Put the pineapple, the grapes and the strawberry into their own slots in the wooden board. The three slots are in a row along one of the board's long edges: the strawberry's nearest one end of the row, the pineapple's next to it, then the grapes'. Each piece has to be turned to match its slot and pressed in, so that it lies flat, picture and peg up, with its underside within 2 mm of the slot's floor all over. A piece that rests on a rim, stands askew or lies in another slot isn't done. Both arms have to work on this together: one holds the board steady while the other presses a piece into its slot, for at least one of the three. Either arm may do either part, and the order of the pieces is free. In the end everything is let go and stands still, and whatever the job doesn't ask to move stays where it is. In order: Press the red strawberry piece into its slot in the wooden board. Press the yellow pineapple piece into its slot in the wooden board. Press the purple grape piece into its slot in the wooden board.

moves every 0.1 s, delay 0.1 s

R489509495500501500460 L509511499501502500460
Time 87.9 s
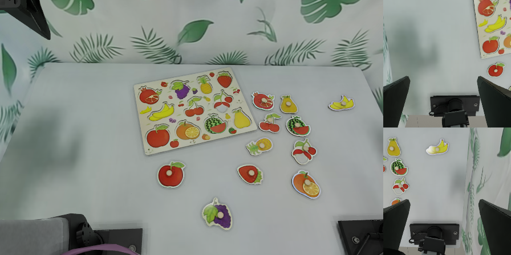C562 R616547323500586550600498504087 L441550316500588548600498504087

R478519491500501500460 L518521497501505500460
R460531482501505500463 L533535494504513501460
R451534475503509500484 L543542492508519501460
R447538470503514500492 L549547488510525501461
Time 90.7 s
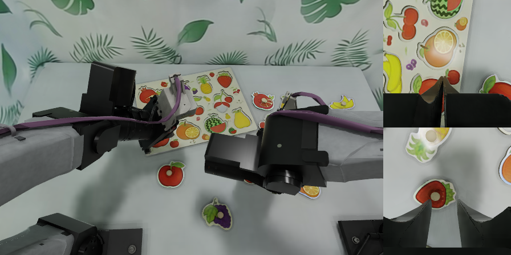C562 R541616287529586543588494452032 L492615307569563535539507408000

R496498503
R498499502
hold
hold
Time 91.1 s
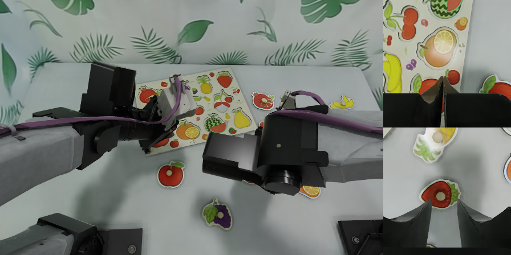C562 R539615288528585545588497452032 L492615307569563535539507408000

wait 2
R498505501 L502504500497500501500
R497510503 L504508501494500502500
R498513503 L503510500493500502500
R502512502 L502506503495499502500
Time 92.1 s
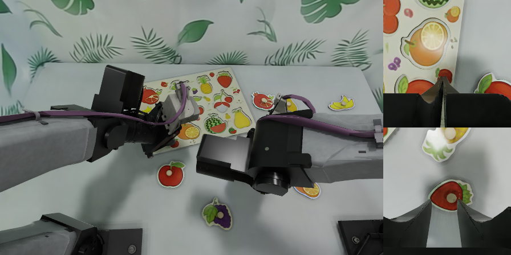C562 R536619289525585545588500452032 L493621305568568527538500407000

R510509500499500497500 L499505502496498502500
R510509499499500496500 L498506501496498502500
R512508499499500495500 L497506500496498503500
R512508499499500496500 L496506499496498503500
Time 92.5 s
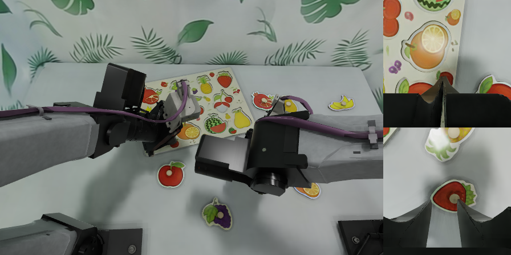C562 R535620289524585546588500452032 L494621305569568526537498407000

R512506499498500496500 L496506499497497503500
R512506499498500496500 L496506499497497503500
R512506498498500496500 L496506499497497503500
R511506498498499496500 L496506499497497503500
R507504498 L496506499497498503500
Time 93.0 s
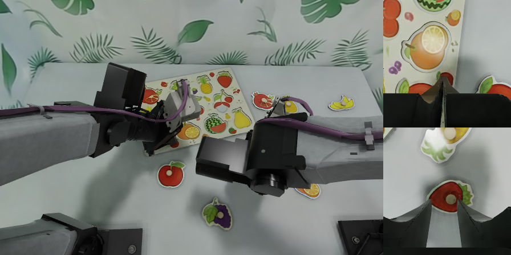C562 R537621289526585546588499452032 L494621305569568526537498407000

R503502499 L496506499497498503500
L496506499497498503500
L495506499497498503500
R500500500500500500468 L495506499497498503500
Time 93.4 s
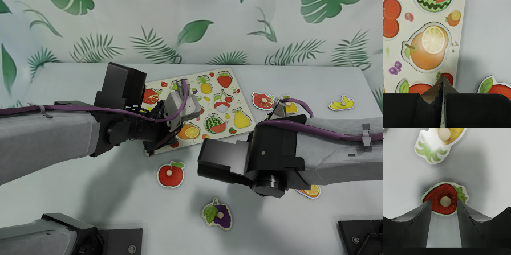C562 R538622289527585545588497453032 L494621306569568526537498407000

R500500500500501500468 L495506499497498503500
R500500500500501500487 L495506499498498503500
R500500500500501501489 L495506499498498503500
R499500500500501501489 L495506498497498503500
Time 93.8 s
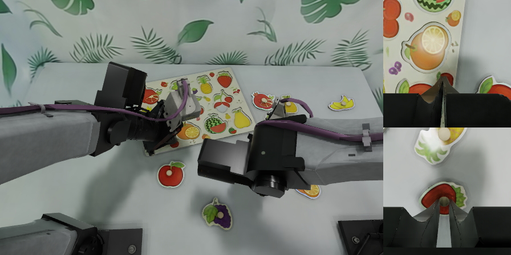C562 R538622289527585545588496454011 L494621306569568526537498407000

R500500500500501500489 L495506499498498503500
L495506499498498503500
L495506498498498503500
L495506499498498503500
L495506499498497503500
R497495500501500503490 L495506499498498503500
R495489501501500505490 L495506499497498503500
R493478502502500509490 L495506498498498503500
R490466503504500513490 L495506499498498503500
R494464502503495512490 L495506499498498503500
R499470502502489509490 L495506499498498503500
R504479510501476503490 L495506498498498503500
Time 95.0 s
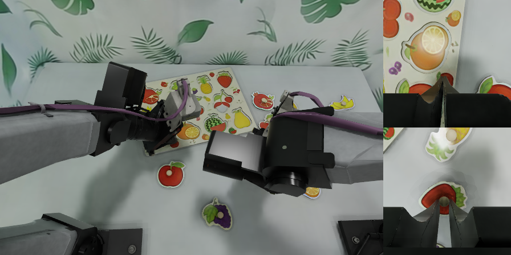C562 R536615289519586547589505454011 L494621306569568526537498407000

R506482518500464499490 L495506498498498503500
R505482527500455496490 L495506499498497503500
R504482530500450494490 L495506499498497503500
R502486532501446492490 L495506498497498503500
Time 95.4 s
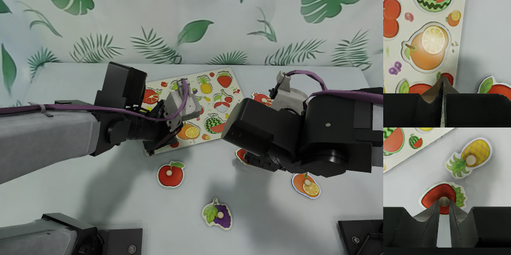C562 R536612298501586551597511480011 L494621306569568526537498407000

R501488532501444492490 L495506498498498503500
R498489534501443492490 L495506499498497503500
R494489535502442494490 L495506499498497503500
R485489539503442496490 L495506498498498503500
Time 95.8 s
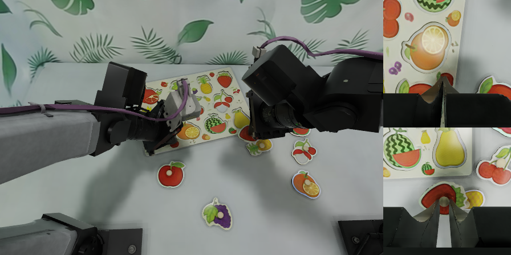C562 R537611311484587546597505524011 L494621306569568526537498407000

R479489543504441499490 L495506498498498503500
R476490546504441501490 L495506499498498503500
R475490548505442502490 L495506498498498503500
R473491548505442503490 L495506499498498503500
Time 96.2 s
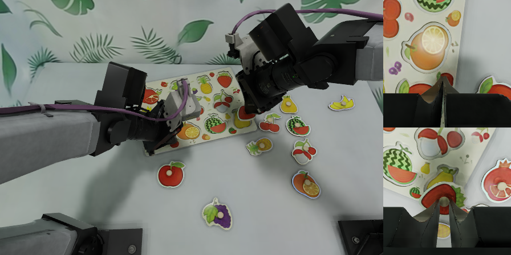C562 R536612327468589533574502567011 L494621306569568526537498407000

R471492549506442505490 L495506498498498503500
R469494547506446507490 L495506498498498503500
R469496545507450508490 L495506499498498503500
R468499538507462508490 L495506499498498503500
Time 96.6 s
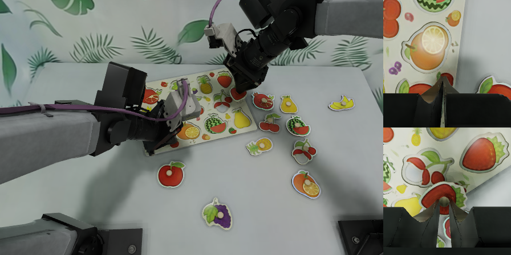C562 R531615342458590511535504594011 L494621306569568526537498407000

R468502534507473509490 L495506498498498503500
R477500522506482508490 L495506498498498503500
R487497513504489507490 L495506499498497503500
R494492507503492506490 L495506499498497503500
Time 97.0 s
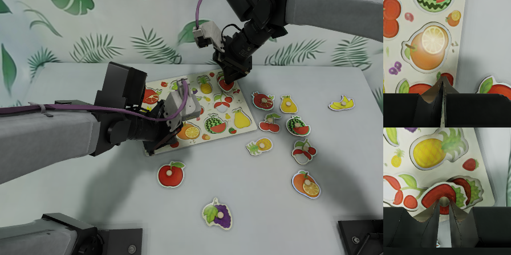C562 R525619352453588504512502599011 L494621306569568526537498407000

R495491507502494505490 L495506498498498503500
R493491505502495505490 L495506498498498503500
R491491503502495505490 L495506498498497503500
R491491502502496505490 L495506499498497503500
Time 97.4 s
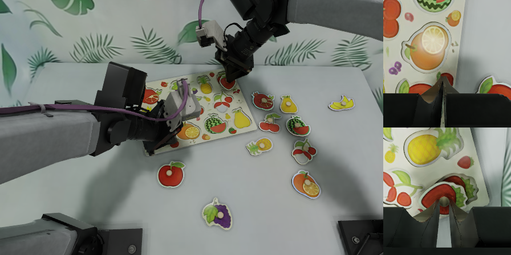C562 R527619353452588503510501600011 L494621306569568526537498407000

R491491501502496504490 L495506498497498503500
R491491501501496504490 L495506498498498503500
R491491501501496504490 L495506499498497503500
R492491501501497504490 L495506498498498503500
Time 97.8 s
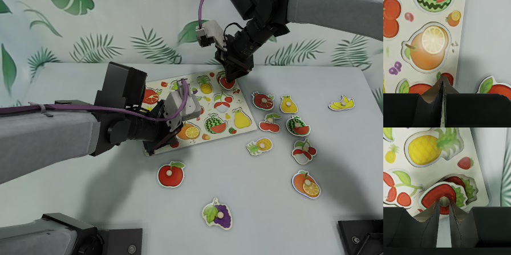C562 R526619353451587503508501600011 L494621306569568526537498407000

R494495500501498503490 L495506498498498503500
R497497499 L495506499498497503500
R498497500 L495506498498497503500
R499498500 L495506498498498503500
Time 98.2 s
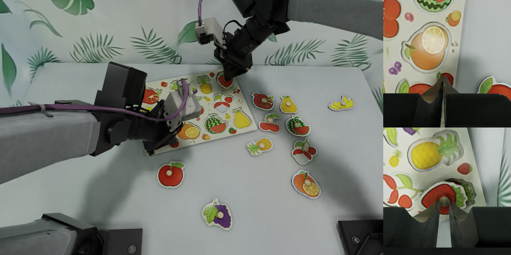C562 R525618353449586502507501600011 L494621306569568526537498407000

R499498501 L495506498498498503500
R500498501 L495506499498498503500
L495506499498497503500
L495506498498498503500
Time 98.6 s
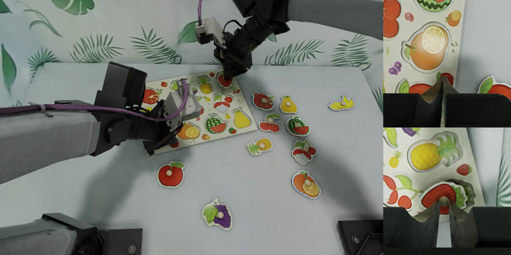C562 R525618354449586503506501600011 L494621306569568526537498407000

L495506498498498503500
L495506499498498503500
L495506498498498503500
L495506498498497503500
R500500502502499500490 L495506499498498503500
R500502505504499501490 L495506498498498503500
R502503505505499500490 L495506498498498503500
R504505502504499499490 L495506498498497503500
R505502502504499499490 L495506499498497503500
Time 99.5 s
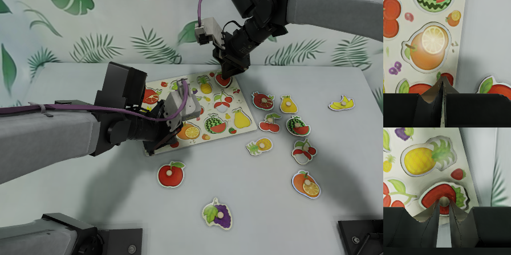C562 R524619355447585505505497600011 L494621306569568526537498407000

R505498502504499499490 L495506498498498503500
R506498500 L495506498498498503500
R506498500 L495506499498498503500
R506498500 L495506498498498503500
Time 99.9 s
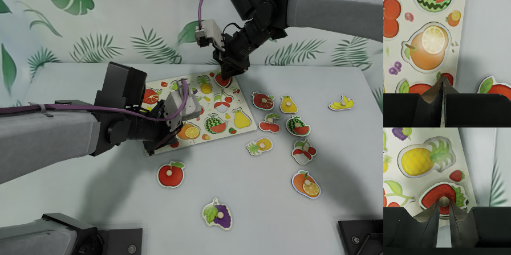C562 R523620356446584507504495600011 L494621306569568526537498407000

R506498500 L495506499498498503500
R505498501 L495506499498498503500
R504498501 L495506499498498503500
R503498501 L495506499498498503500
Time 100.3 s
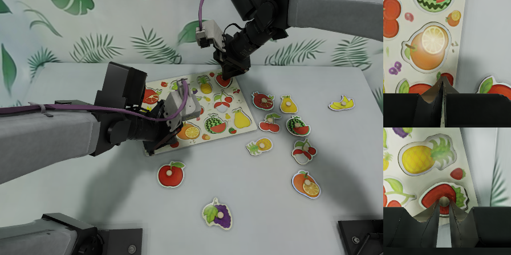C562 R524620356447584507504494600011 L494621306569568526537498407000

R502498501 L495506499498498503500
R501498501 L495506498498498503500
R500498501 L495506498498498503500
R500498500 L495506499498498503500
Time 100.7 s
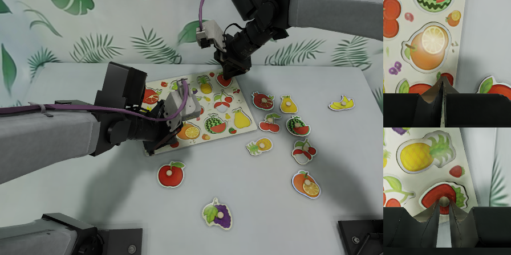C562 R525620356448585508504493600011 L494621306569568526537498407000

R499498500 L495506498498498503500
R499498500 L495506498498498503500
R499498500 L495506498498498503500
R499498500 L495506498498498503500
R499498500 L495506498498498503500
R499498500 L495506499498498503500
R499498500 L495506499498497503500
R499498500 L495506498498498503500
R499498500 L495506498498498503500
L495506499498498503500
L495506499498497503500
L495506498498498503500
R499502500 L495506498498498503500
R499504500499500500490 L495506499498498503500
R499507499 L495506499498498503500
R499510499498500499490 L495506498498498503500
R499510499 L495506499498498503500
R499509500 L495506499498498503500
R498509501 L495506498498498503500
R498509501 L495506498498498503500
R498509502 L495506499498497503500
R498510501 L495506499498497503500
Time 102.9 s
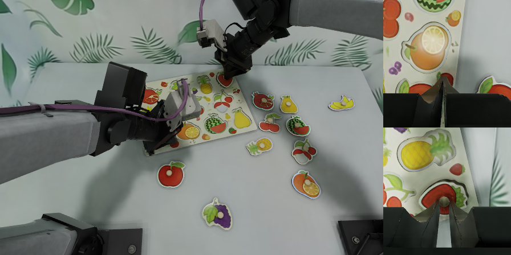C562 R525619356448585508504494600011 L494621306569568526537498407000

R498511500 L495506498498498503500
R499512499 L495506498498498503500
R500512498 L495506498498498503500
R500510498 L495506499498498503500
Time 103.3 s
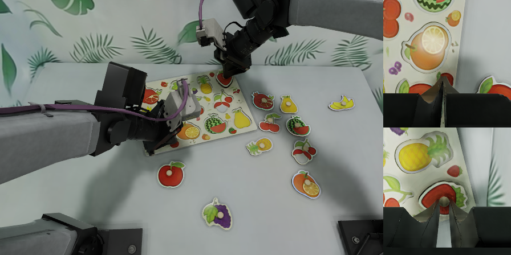C562 R525620356448585508504493600011 L494621306569568526537498407000

R500505499 L495506499498498503500
R500504499 L495506499498498503500
R500504499 L495506498498498503500
R500504499 L495506498498498503500
R500504499 L495506499498498503500
R500504499 L495506498498498503500
R501503498 L495506499498498503500
R501503498 L495506498498498503500
R501504499 L495506499498498503500
R501503499 L495506499498498503500
R501503498 L495506499498498503500
R500503498 L495506499498498503500
R501503499 L495506499498498503500
R501503499 L495506499498498503500
R501503499 L495506498498498503500
R501503498 L495506498498498503500
R501503499 L495506499498498503500
R501503499 L495506499498497503500
R500501499500500500533 L495506498498498503500
R500500500500500500533 L495506498498498503500
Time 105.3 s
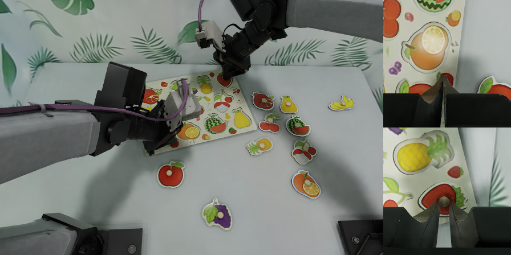C562 R525621356448585507504494600015 L494621306569568526537498407000

R500499500500500500525 L495506499498498503500
R502500498 L495506498498498503500
R501494499500500500500 L495506498498498503500
R501489500501500500500 L495506499498498503500
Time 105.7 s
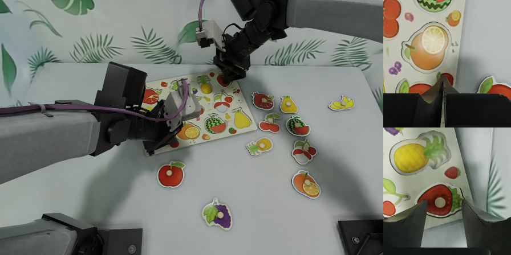C562 R524621357448585508504493600043 L494621306569568526537498407000

R500480501503500501500 L495506499498497503500
R499470502505500503500 L495506499498498503500
R499462503506500504500 L495506498498498503500
R498454504508500504500 L495506499498498503500
R498449504509500505500 L495506499498498503500
R498445505509500506500 L495506498498498503500
R502446496508495505500 L495506498498498503500
R505449486506488505500 L495506498498498503500
R513455464505477504500 L495506499498497503500
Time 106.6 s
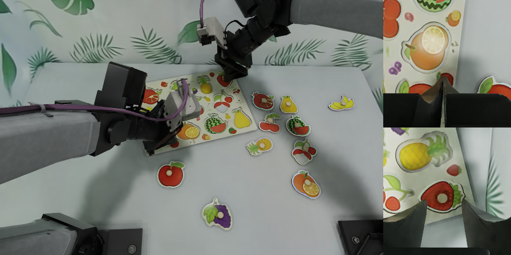C562 R525618355447585507503494600044 L494621306569568526537498407000

R518460446504468504500 L495506498498498503500
R522463437504463504488 L495506498498498503500
R521465438506462506488 L495506498498498503500
R520470438507462507493 L495506499498497503500
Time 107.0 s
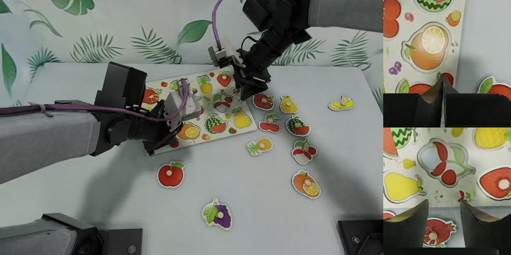C562 R535616336452586484476504597036 L494621306569568526537498407000

R521475437507462506500 L495506499498498503500
R516479441507464506500 L495506498498498503500
R513483447508466506500 L495506499498498503500
R510488460508473507500 L495506498498498503500
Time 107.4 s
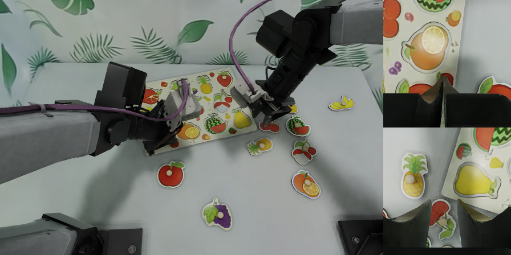C562 R544616314461585465444509583032 L494621306569568526537498407000

R509492468508479506500 L495506498498498503500
R502491481508487506500 L495506498498498503500
R495488491508492506500 L495506498498498503500
R492484499509495506500 L495506499498497503500
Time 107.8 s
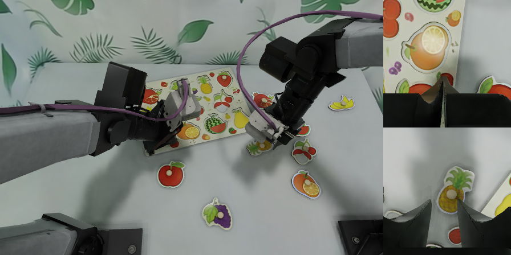C562 R548620301467584457430509571032 L494621306569568526537498407000

R492482500508497505500 L495506498498498503500
R493481501507497505500 L495506498498498503500
R494480502507498505500 L495506498498498503500
R495480503507499504500 L495506499498498503500
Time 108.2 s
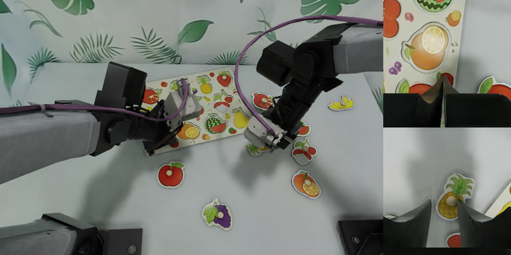C562 R547620300467584457428508569032 L494621306569568526537498407000

R496480503507499504500 L495506498498498503500
R496480503507499504500 L495506498498498503500
R496480504507499505500 L495506498498498503500
R496483504506499504500 L495506499498498503500
R498489503504499502500 L495506499498497503500
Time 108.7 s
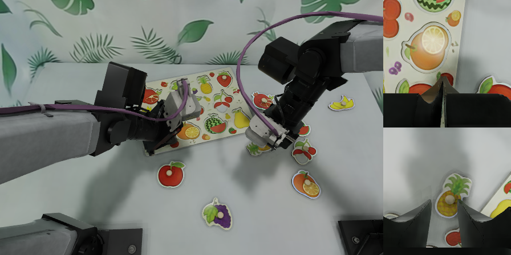C562 R547617301465584459428504569032 L494621306569568526537498407000

R499495501 L495506498498498503500
R500498501 L495506498498498503500
R500498502 L495506498498498503500
R500498501 L495506498498498503500
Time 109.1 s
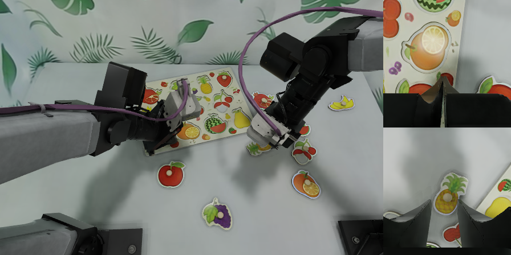C562 R546616301465585461427502569032 L494621306569568526537498407000

R500498502 L495506499498498503500
R500499502 L495506499498498503500
R499499502 L495506498498498503500
R499499502 L495506498498498503500
R499499502 L495506498498498503500
R499499502 L495506498498498503500
R499499502 L495506499498498503500
R499499502 L495506498498498503500
R499499502 L495506498498498503500
R499499501 L495506499498498503500
L495506498498498503500
L495506498498498503500
R499505501 L495506499498497503500
R499509501 L495506499498498503500
R499512500 L495506498498498503500
R501512498 L495506499498498503500
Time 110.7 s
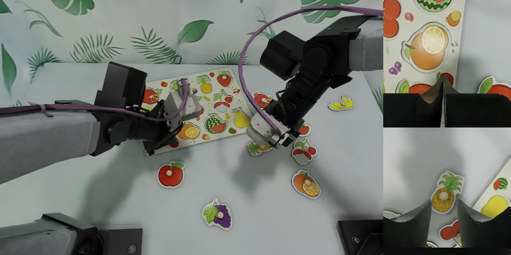C562 R545616302463585463427499569032 L494621306569568526537498407000

R503515495498500498500 L495506499498497503500
R504517494497500498500 L495506498498498503500
R506520492496500497500 L495506498498498503500
R508523490495500496500 L495506498498498503500
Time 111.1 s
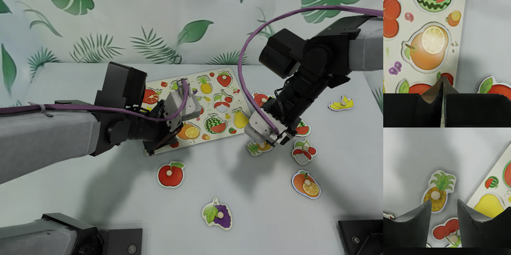C562 R544616304461585465427495568032 L494621306569568526537498407000

R508522489495500496500 L495506498498498503500
R508521489494500495500 L495506499498498503500
R508519489494500495500 L495506499498498503500
R508518489494500495500 L495506498498498503500
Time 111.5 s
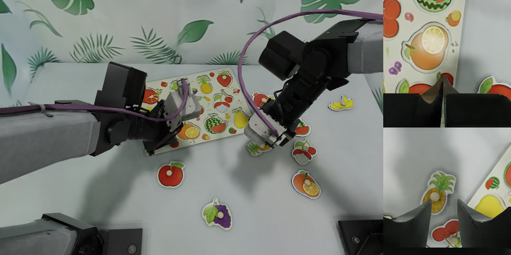C562 R544617304461585466427494568032 L494621306569568526537498407000

R508517490495500496500 L495506498498498503500
R508517490495500496500 L495506499498498503500
R506515491496500496500 L495506498498498503500
R503509495497500498500 L495506498498498503500
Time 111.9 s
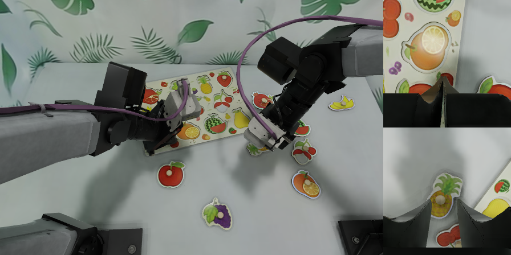C562 R545620302463585463427498569032 L494621306569568526537498407000

R501503498 L495506498498498503500
L495506498498497503500
L495506499498498503500
L495506498498498503500
R500500499500500500468 L495506499498498503500
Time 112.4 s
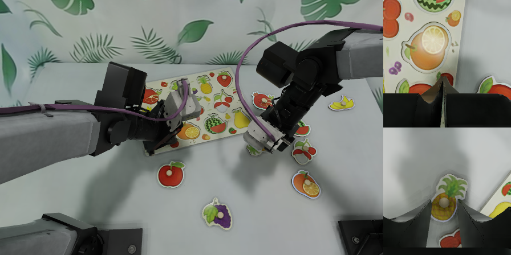C562 R546622302464585462427500569032 L494621306569568526537498407000

R500500499500500500468 L495506498498498503500
R500500499500500500487 L495506498498498503500
R500500499500500500489 L495506498498497503500
R500500499500500500489 L495506498498498503500
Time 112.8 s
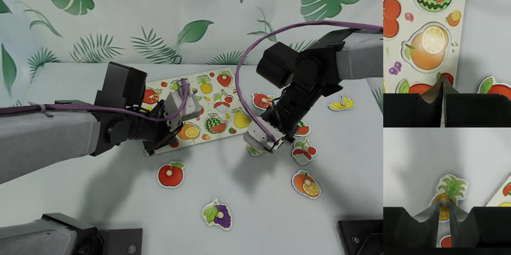C562 R546622301465585462427501568012 L494621306569568526537498407000

R500500499500500500489 L495506498498498503500
L495506498498498503500
L495506498498498503500
L495506499498498503500
L495506498498498503500
R498494501502500501490 L495506498498498503500
R497489503503500503490 L495506498498498503500
R495477505506500506490 L495506498498498503500
R493466508510501508490 L495506498498498503500
R491457512509505508490 L495506499498498503500
R491455513506509505490 L495506499498498503500
R486455522503522502490 L495506498498498503500
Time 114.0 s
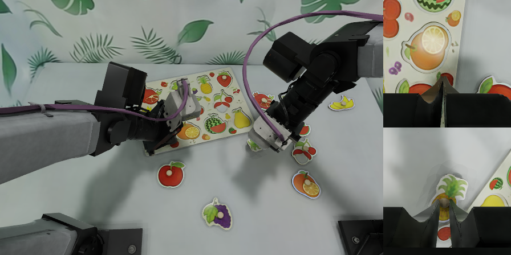C562 R545615302460586467428493569012 L494621306569568526537498407000

R478451534502534501490 L495506498498498503500
R474452542501543501490 L495506498498498503500
R473457546500547501490 L495506499498498503500
R475467548498550500490 L495506498498498503500
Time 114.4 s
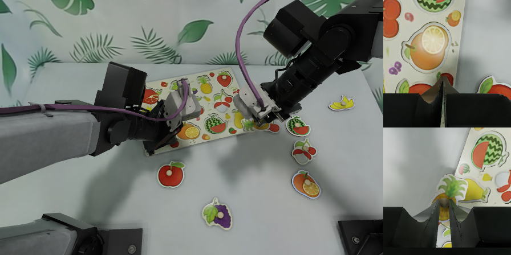C562 R540606309453586478446492584012 L494621306569568526537498407000

R475477548496551499490 L495506498498498503500
R476488549494551498490 L495506498498498503500
R476493549494552499490 L495506499498498503500
R475495552495552500490 L495506499498498503500
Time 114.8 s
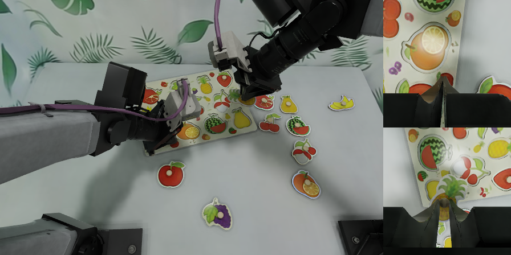C562 R529600325449586503495493600012 L494621306569568526537498407000

R475497553496552501490 L495506498498498503500
R475504554497552501490 L495506498498498503500
R475509555498553502490 L495506498498498503500
R478518550500548502490 L495506499498498503500
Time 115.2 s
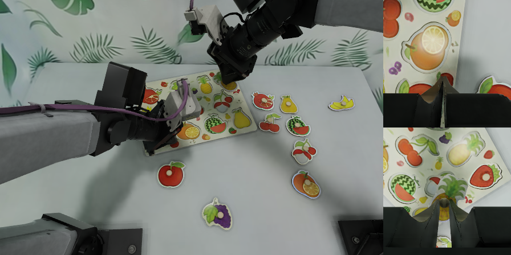C562 R519603340456587522542498591012 L494621306569568526537498407000

R482524546501544502490 L495506499498497503500
R489527534502531502490 L495506499498498503500
R493527527503520502490 L495506498498498503500
R495515516503512501490 L495506498498498503500
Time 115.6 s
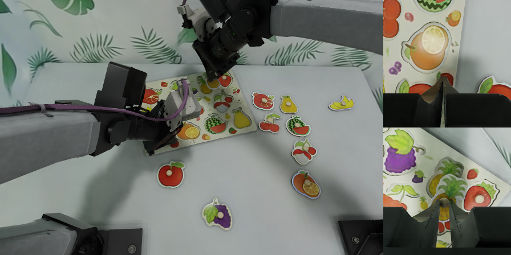C562 R513614351466587535571500570012 L494621306569568526537498407000

R497508507502507500490 L495506498498498503500
R497504504502505500490 L495506498498498503500
R497503503502504499490 L495506499498497503500
R500503503501504499490 L495506499498498503500
